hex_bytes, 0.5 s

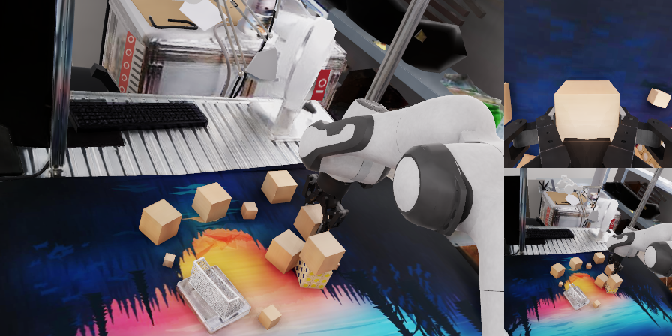R 385 763 929, 0 100 0, 49 0 -87, 57. Camera 822, 17 57 80, 96 -29 0

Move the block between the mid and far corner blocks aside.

8027FD8037ED7F77FACE2
